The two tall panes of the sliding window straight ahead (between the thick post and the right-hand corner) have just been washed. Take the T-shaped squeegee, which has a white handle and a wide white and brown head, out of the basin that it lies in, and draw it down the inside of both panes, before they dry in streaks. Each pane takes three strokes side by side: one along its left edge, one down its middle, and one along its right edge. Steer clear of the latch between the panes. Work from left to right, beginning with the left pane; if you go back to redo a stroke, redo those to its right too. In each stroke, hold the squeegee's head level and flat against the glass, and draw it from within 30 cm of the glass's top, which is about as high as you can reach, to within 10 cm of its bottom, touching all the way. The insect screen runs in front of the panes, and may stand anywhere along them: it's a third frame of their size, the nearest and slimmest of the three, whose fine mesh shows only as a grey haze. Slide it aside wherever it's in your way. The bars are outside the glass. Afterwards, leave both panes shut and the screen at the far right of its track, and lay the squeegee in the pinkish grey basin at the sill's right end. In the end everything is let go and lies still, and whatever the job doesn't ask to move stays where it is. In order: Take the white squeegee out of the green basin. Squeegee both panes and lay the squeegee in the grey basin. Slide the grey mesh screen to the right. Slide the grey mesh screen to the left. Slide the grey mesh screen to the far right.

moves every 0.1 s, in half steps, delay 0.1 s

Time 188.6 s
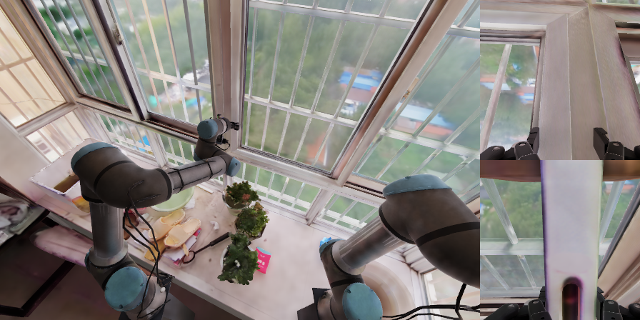C547 R744615355525577559592501460051 L496669470529550581406500534064

R499540498
R497540497
R497540497497500499490
R497542497
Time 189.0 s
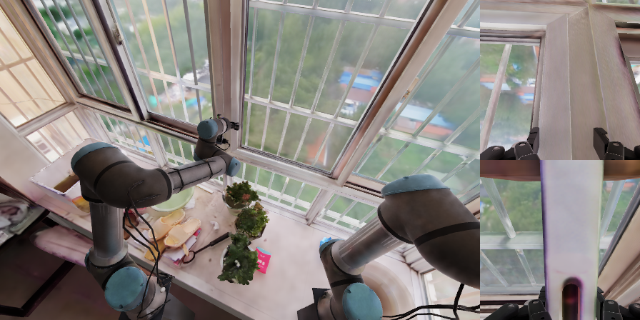C547 R744621355525577558592501460051 L496669470529550581406500534064

R499546496496498499490
R499546498
R499548498
R499548498
